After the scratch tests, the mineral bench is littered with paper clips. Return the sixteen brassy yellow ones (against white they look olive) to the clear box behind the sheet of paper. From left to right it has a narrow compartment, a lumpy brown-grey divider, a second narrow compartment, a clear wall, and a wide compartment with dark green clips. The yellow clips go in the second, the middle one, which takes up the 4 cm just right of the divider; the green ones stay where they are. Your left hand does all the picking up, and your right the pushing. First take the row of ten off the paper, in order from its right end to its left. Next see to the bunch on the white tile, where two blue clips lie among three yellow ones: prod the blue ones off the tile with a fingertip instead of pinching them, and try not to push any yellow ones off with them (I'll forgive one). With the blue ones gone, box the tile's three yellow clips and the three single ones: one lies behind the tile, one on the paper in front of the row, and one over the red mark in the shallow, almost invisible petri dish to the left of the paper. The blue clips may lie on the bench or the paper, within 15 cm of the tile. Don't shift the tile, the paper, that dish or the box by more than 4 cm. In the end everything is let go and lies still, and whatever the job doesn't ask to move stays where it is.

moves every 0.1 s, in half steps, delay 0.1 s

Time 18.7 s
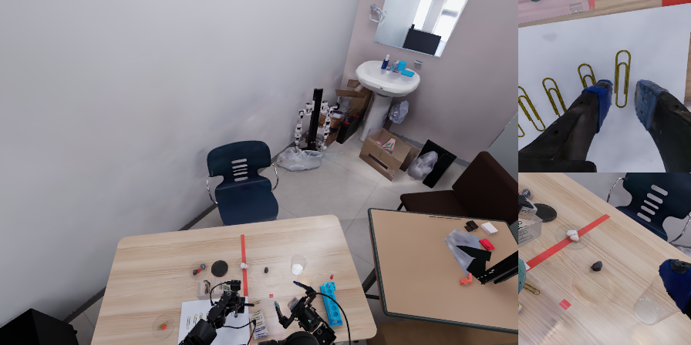C548 R518765332443522579572467561094e553734244 L466819334505599513599497487017e435753283

L504512499
L504506501500500498489
L502502500498500498489
L504502499498500498495
L505502497
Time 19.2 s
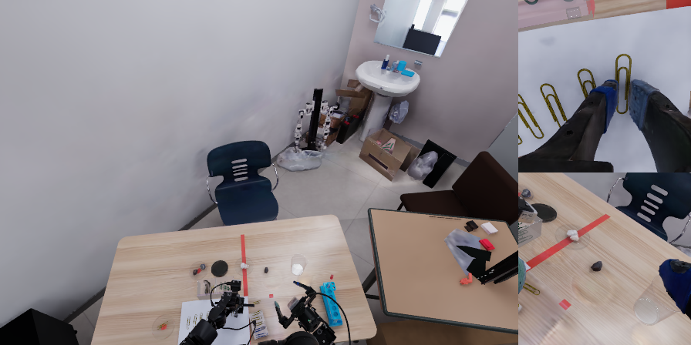C548 R518765332443522579572467561094e553734244 L466820334505599513599497486008e435753283

L503502496
L503502496
L505486497500496500500
L504468499500490502500
L479432507504476503500
L457402520508466501500
L463432521508478501500
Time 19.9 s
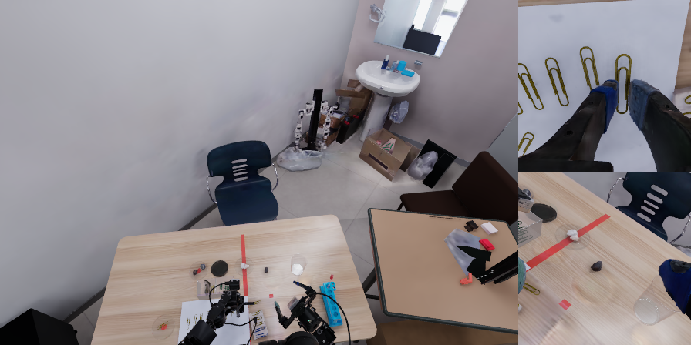C548 R518765332443522579572467561094e553734244 L464812332503599511600497498008e434753282

L490472517506494499500e503502494
L499492508e511506493
hold
L495496503
L497496504
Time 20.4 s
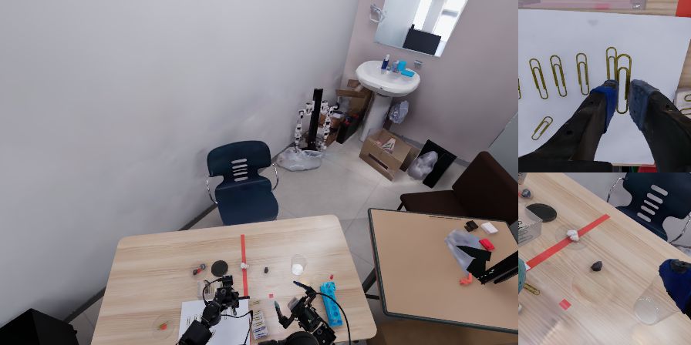C548 R518765332443522579572467561094e553734244 L461807335502599514600497505008e431752281

L499496504
L497498504
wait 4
L471494508
L443490514
L452494511
L457492518
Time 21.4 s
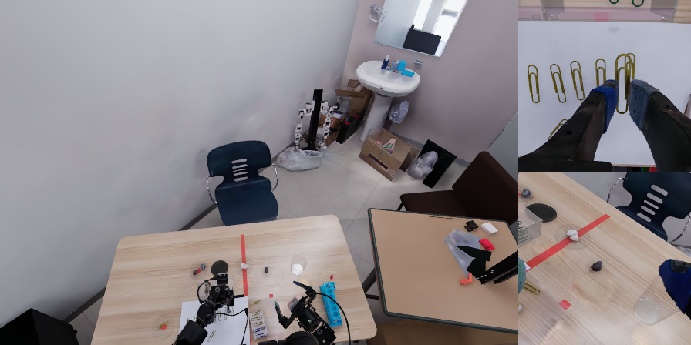C548 R518765332443522579572467561094e553734244 L454806336502599514600497505008e428751281

L450490525500502500500
L440490528
L446492537
L455496548
L459494549
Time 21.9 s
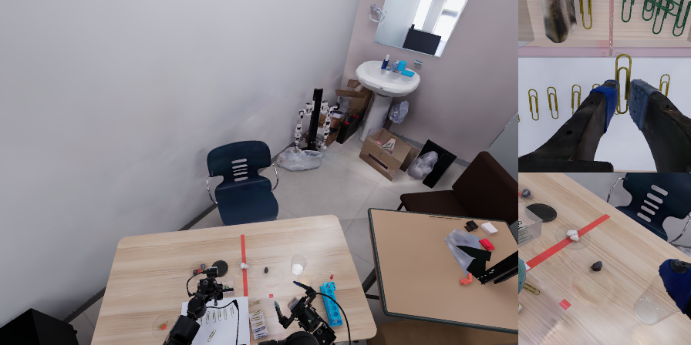C548 R518765332443522579572467561094e553734244 L443803343502599514600497504008e424749284

L468506540
L477514535
L483514532500498502500
L489510523
L496516512
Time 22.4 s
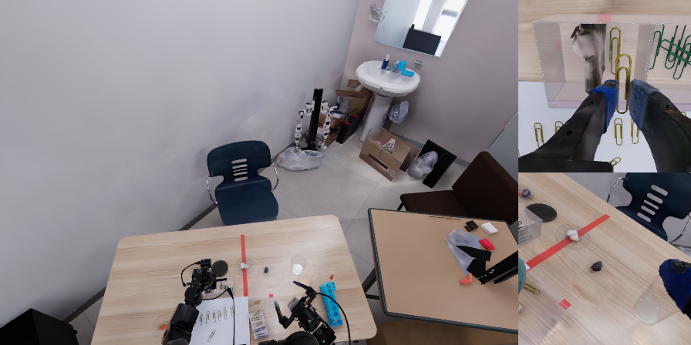C548 R518765332443522579572467561094e553734244 L436805353501599515600499505008e425746292

L498520502
L500520498
L502518498
L502516498
L502516498
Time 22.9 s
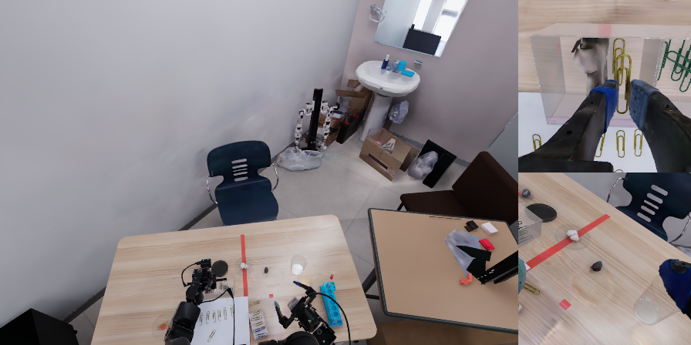C548 R518765332443522579572467561094e553734244 L435809354500599515600499505008e427746293

L502512500
L502508500498500500505
L502504502500500500505
L502502502
L504502501
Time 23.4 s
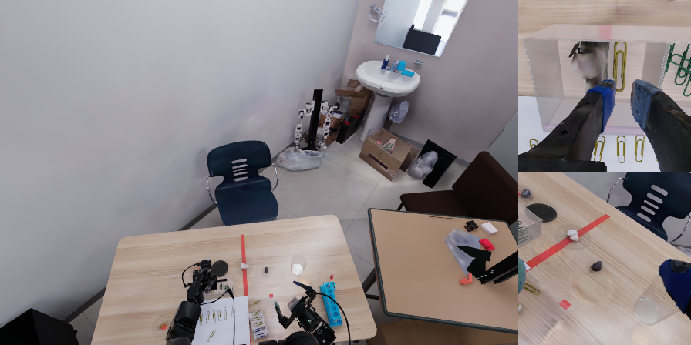C548 R518765332443522579572467561094e553734244 L435811354500599515600499506011e428746294

L504502499
hold
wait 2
L505468495500500498508
L510436489498500500508
L527452478
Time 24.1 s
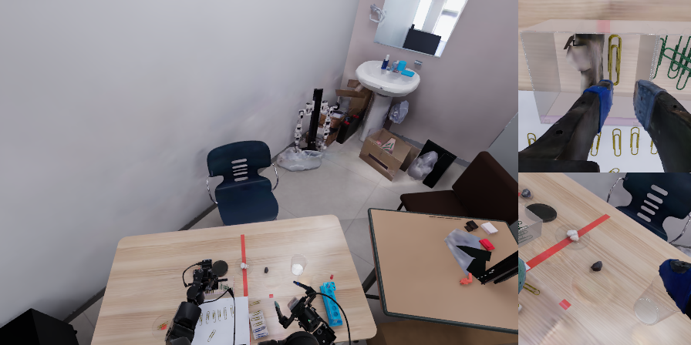C548 R518765332443522579572467561094e553734244 L437807353501599514600498506017e427746293

L546486462502498498500
L557510441
L536506463
L539510467498500498500
L544518460
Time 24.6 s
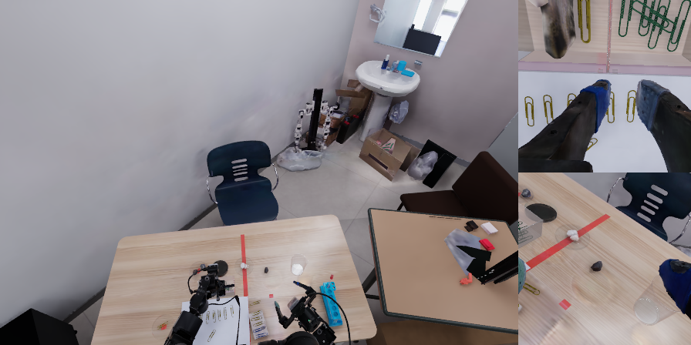C548 R518765332443522579572467561094e553734244 L445804345501599514600498508019e427749286

L553526451496498497500
L537518465
L523518477
L521520481500498500500
L521524477
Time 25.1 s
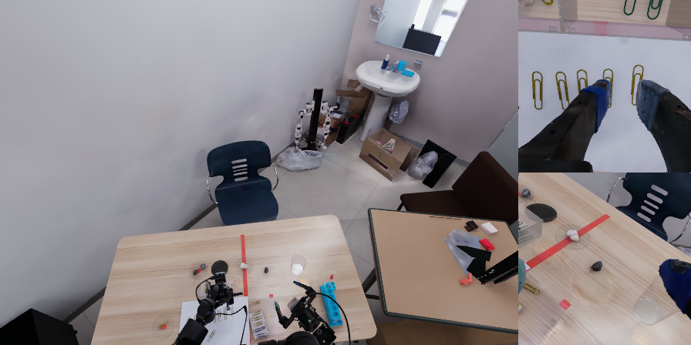C548 R518765332443522579572467561094e553734244 L454809337502599513599497510019e430752281

L517520482
L510518483e523512479
L510514485500498500500e525512479
L512512486
L505510491
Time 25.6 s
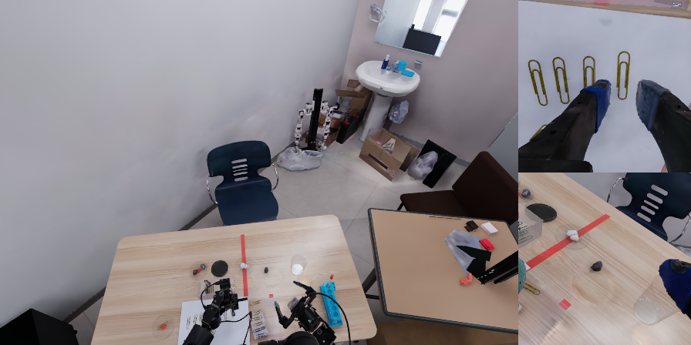C548 R518765332443522579572467561094e553734244 L458812334502599513599497510019e434754278

L505510493
L506512489
L503508490
L501504494e511504493
Le511502495
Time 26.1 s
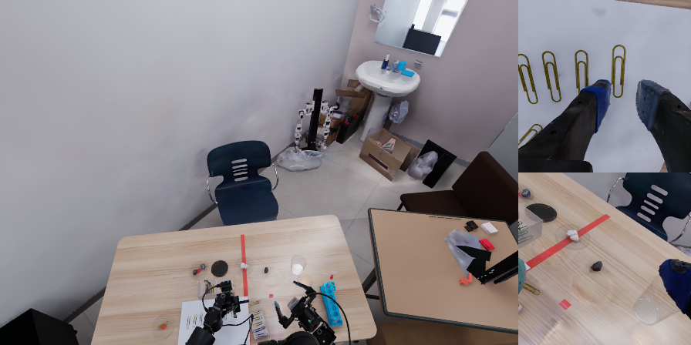C548 R518765332443522579572467561094e553734244 L460814332502599514599497511019e436755276

L501502496
L496502497
L496502497
hold
hold
hold
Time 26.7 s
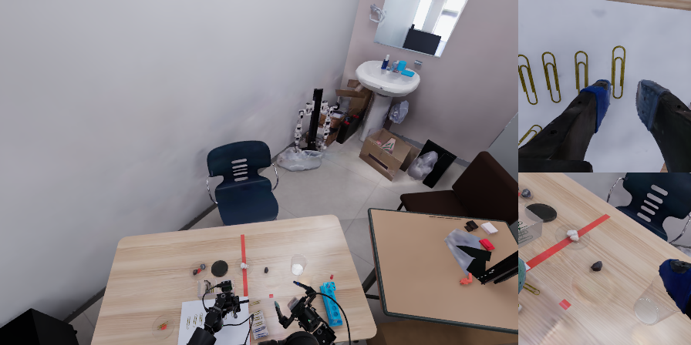C548 R518765332443522579572467561094e553734244 L460814332502599514599496511019e437755276

hold
L498516498
L499534496
L501530494
L503518496
L502512502
L504512501
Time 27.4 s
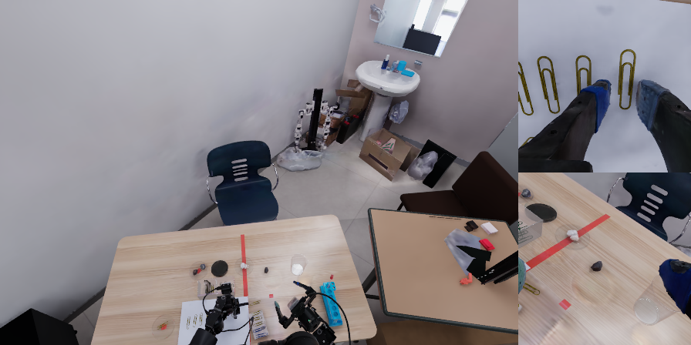C548 R518765332443522579572467561094e553734244 L459820331501599513599497511019e438755275

L504506503500500498487
L504504503500502498487
L504506501500502498493
L507504497
L507504497
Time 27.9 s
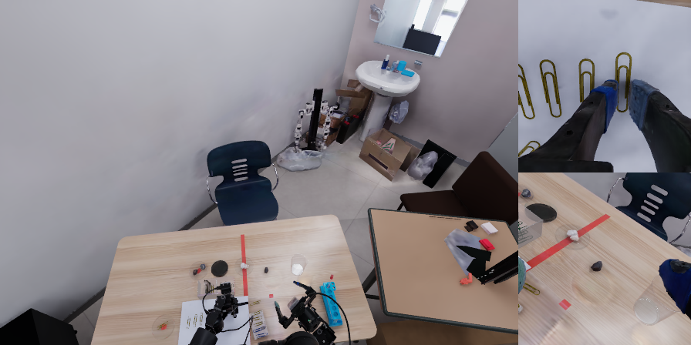C548 R518765332443522579572467561094e553734244 L459820332501599513599497512008e438755276

L506504499
L506486499500504500500
L506470499
L486434510504512501500
L460406525508516503500
L470434524510510501500e475494503
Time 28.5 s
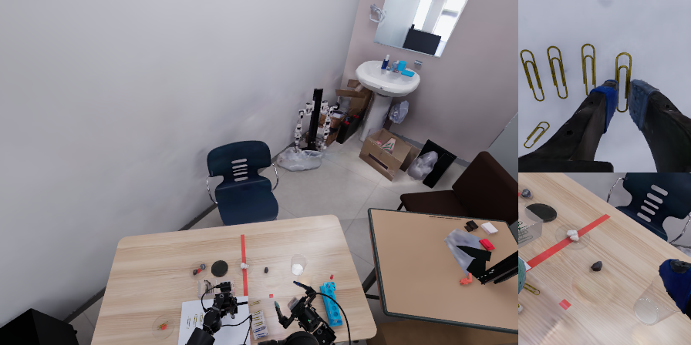C548 R518765332443522579572467561094e553734244 L457813331502599511600497507008e436755275

L495472520508504499500e502500500
L508498501
L504500499
hold
hold
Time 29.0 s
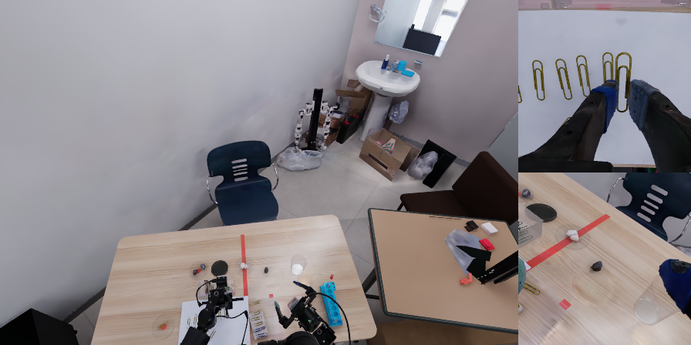C548 R518765332443522579572467561094e553734244 L455807334502599515600498503008e432754276

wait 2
L476492515
L451486531
L447484535
L450486541502496502500
L453490546
L445488557
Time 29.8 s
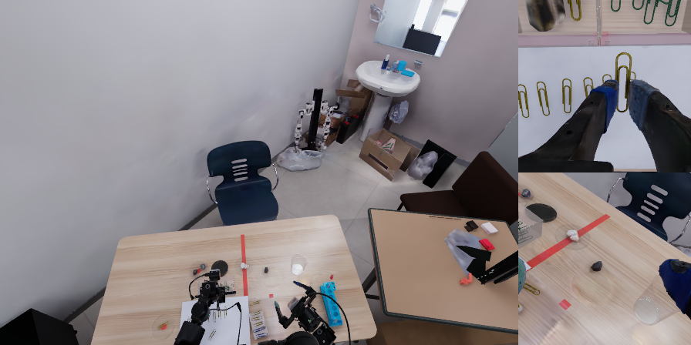C548 R518765332443522579572467561094e553734244 L446804341503599515600496503008e430752281

L454500554499496504500
L467508548
L477510537e492478539
L483508532e493480533
L483504520
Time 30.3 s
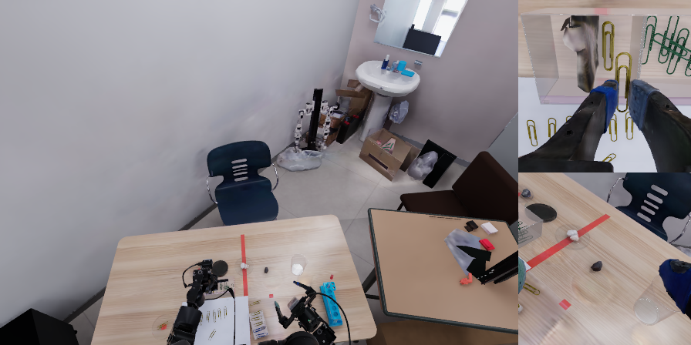C548 R518765332443522579572467561094e553734244 L438805352502599514600497505008e428748290

L491510507
L497516504
L500518502
L504514503
L502512502
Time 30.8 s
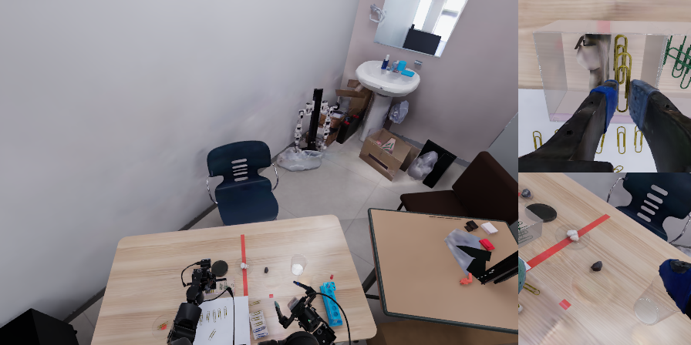C548 R518765332443522579572467561094e553734244 L435809353501599514600498506008e429747293

L499512504
L501510504
L501506504502500500505
L501502504502500500505
hold
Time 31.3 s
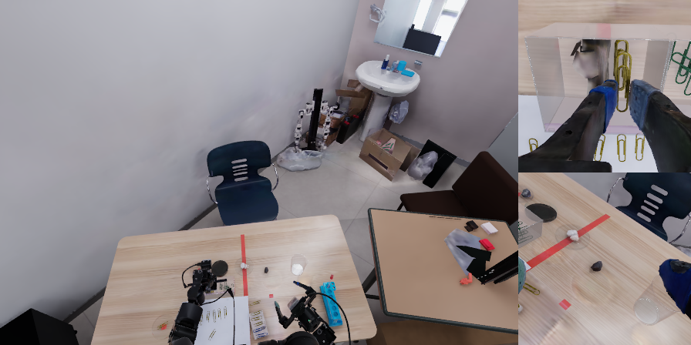C548 R518765332443522579572467561094e553734244 L435811353501599514600498506010e430747293

hold
hold
hold
L503468496500502500507
L505436493500502500507
L519454476
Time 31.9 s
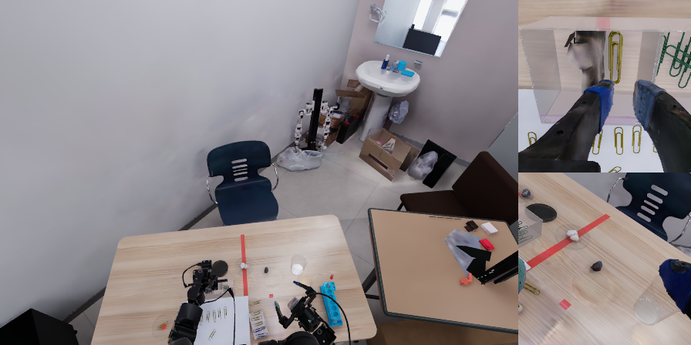C548 R518765332443522579572467561094e553734244 L436807353502599513600498505016e429747292

L533488454502498500500
L540510433
L541516439498500498500
L536520446e494512459
L532524448e497510463
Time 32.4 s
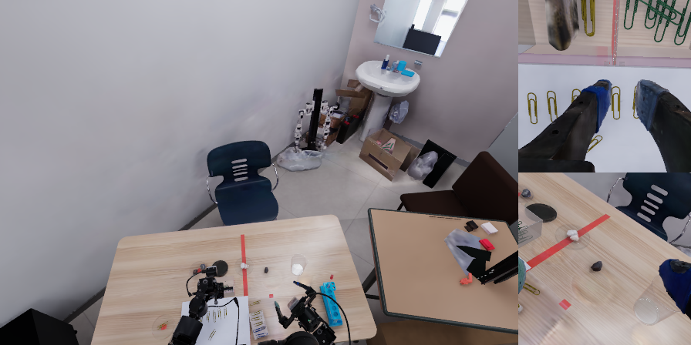C548 R518765332443522579572467561094e553734244 L445805341502599514600497507017e428751283

L519516466
L514516476498500500500
L513518480
L516522476
L515518478500500498500
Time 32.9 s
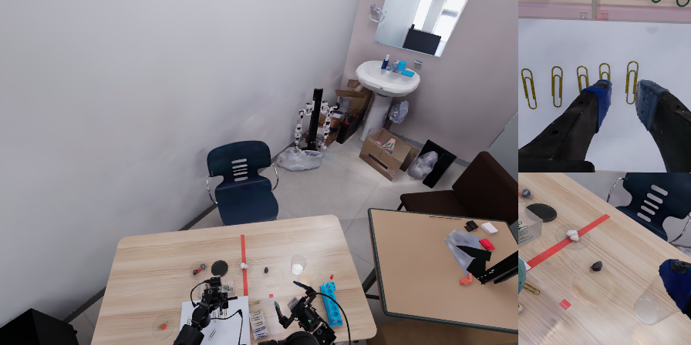C548 R518765332443522579572467561094e553734244 L448810334502599513600497507017e428752277

L510514483
L508510487
L508510489
L508510489e518508486
L508510487498498500500e520508487
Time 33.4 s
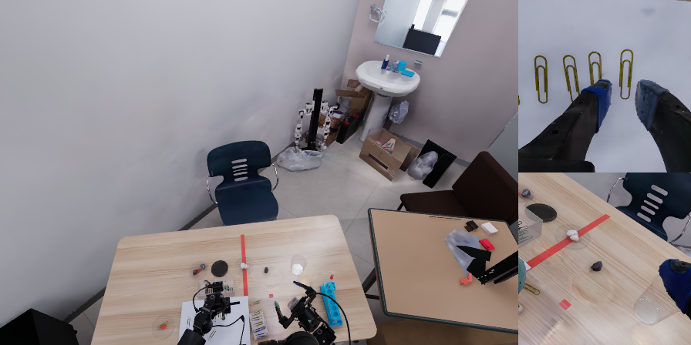C548 R518765332443522579572467561094e553734244 L451813331502599514600497507017e429753274

L508508489
L499504496
L498502498
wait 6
L500516500
L500534500
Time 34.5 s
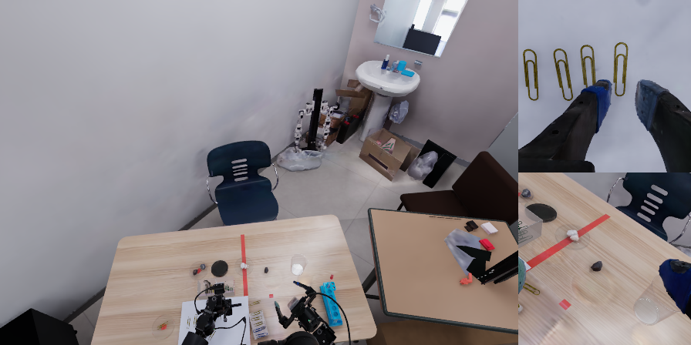C548 R518765332443522579572467561094e553734244 L452815329503599513600496508018e432754272

L500530498
L500518498
L500512502
L502512502
L502508502500500500488
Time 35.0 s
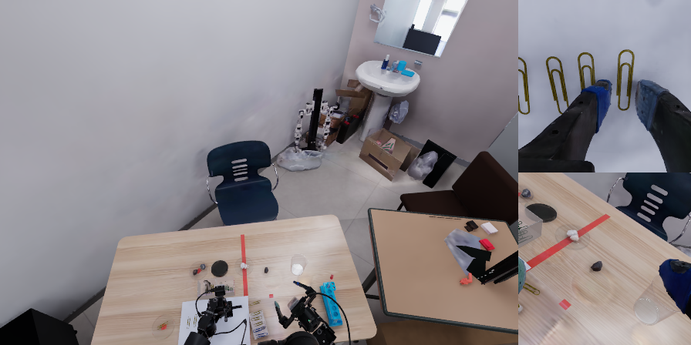C548 R518765332443522579572467561094e553734244 L452820329502599512600497508018e433755273

L502506502502500500488
L502506500502500498494
L504506499
L506504499
L507504497
L506488499502504500500
L504470501
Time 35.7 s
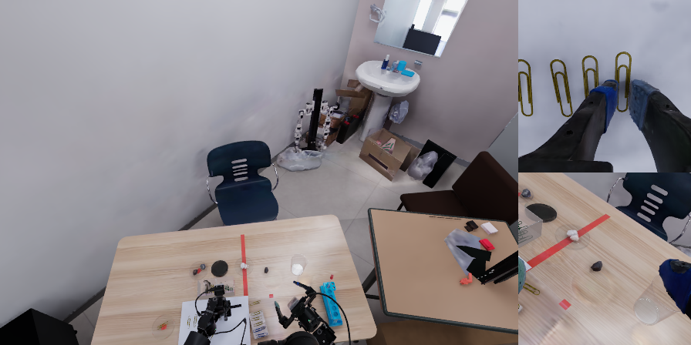C548 R518765332443522579572467561094e553734244 L452820329502599513600497509008e433755273

L490434517504508503500
L468406538506510503500e471490516
L479432537508506501500e486494514
L495472522508502499500
hold
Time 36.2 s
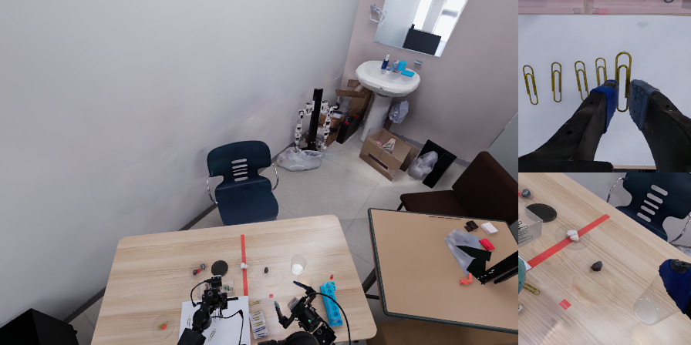C548 R518765332443522579572467561094e553734244 L450806334503599516600497504008e430754275

hold
hold
hold
hold
hold
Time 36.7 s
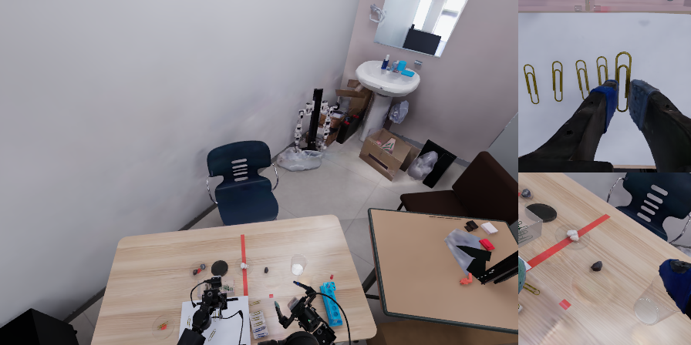C548 R518765332443522579572467561094e553734244 L449807334503599516600497504008e430753275

hold
L481490522
L463482545498498502500
L466482542
L470488542
L469496548
L466490556
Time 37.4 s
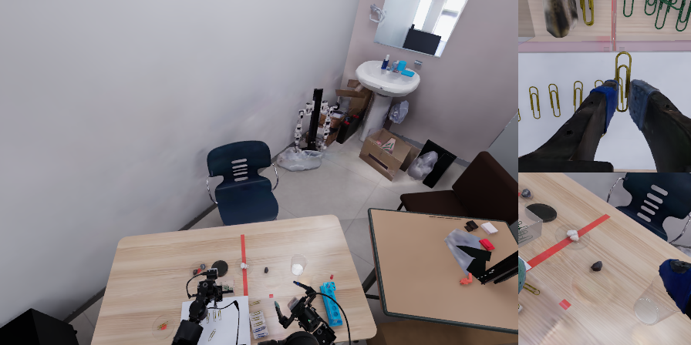C548 R518765332443522579572467561094e553734244 L443804342502599514600498503008e428751281

L473500551e490478545
L478510541e492478539
L475512535499498504500
L482510526
L496514514
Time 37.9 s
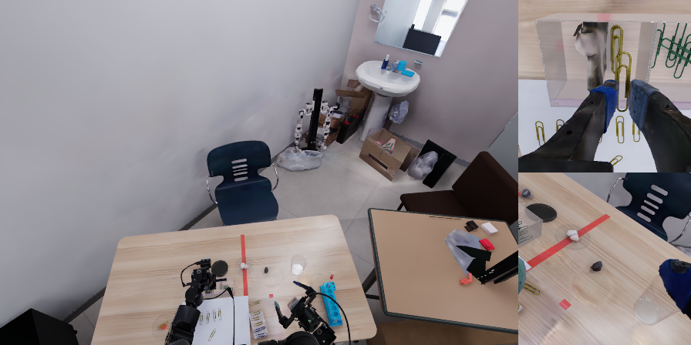C548 R518765332443522579572467561094e553734244 L435805353501599515600499505008e427747291

L503518505
L506518501
L504516501
L506514501
L506514503
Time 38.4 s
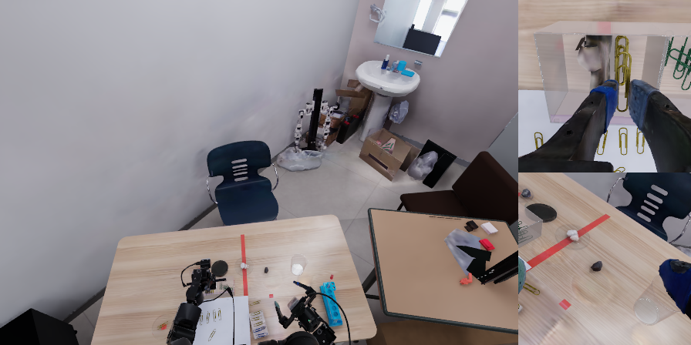C548 R518765332443522579572467561094e553734244 L435809353501599514600499506008e429747293

L506510503
L506506503500500500505
L504504503500500500505
L506502503
L504500503
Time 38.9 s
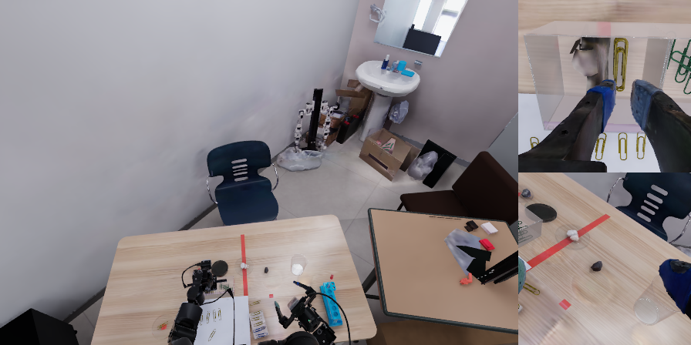C548 R518765332443522579572467561094e553734244 L435811353501599514600499506011e429747293

L503500505
L503500505
L503498505
L504498503
hold
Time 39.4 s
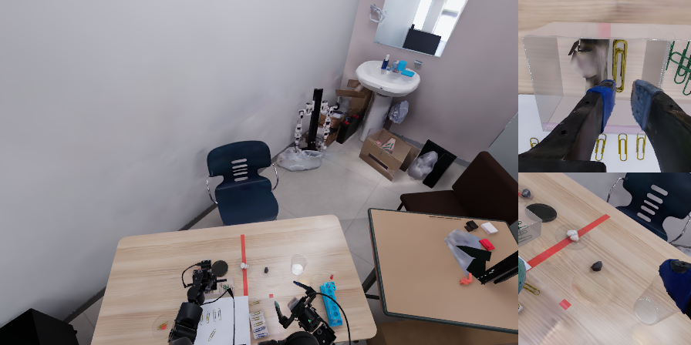C548 R518765332443522579572467561094e553734244 L435811353501599514600499506011e429747293

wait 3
L500470498500500500505
L501440494500500500505
L510456471
L520490442502498498500
L526510431496496497500
L521516436
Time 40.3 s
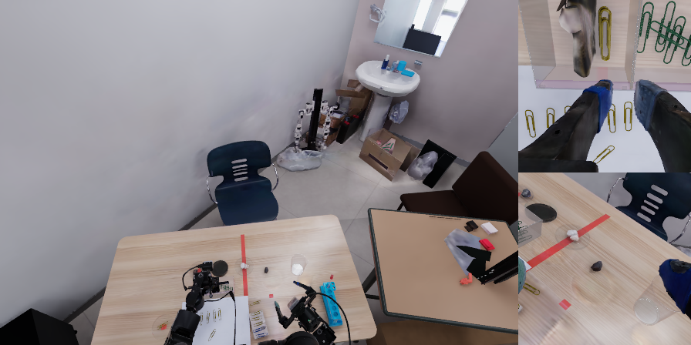C548 R518765332443522579572467561094e553734244 L440804346502599514600497506016e426749286

L520520444500496500500e488510456
L518528442e490508456
L507518465
L508518475500498500500
L505520477
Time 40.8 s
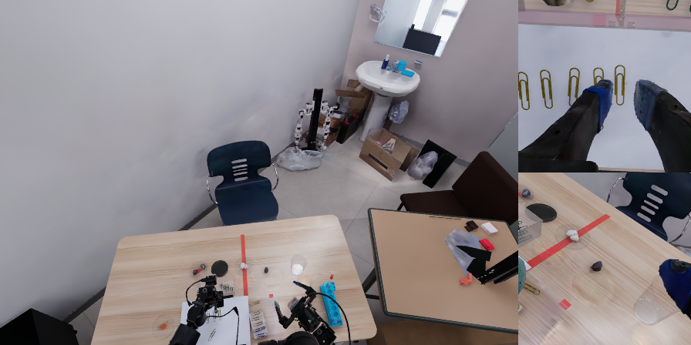C548 R518765332443522579572467561094e553734244 L444808335502599514600496509016e425751277

L506524471496498499500
L503520478
L504516482
L504514482
L504512484498498500500
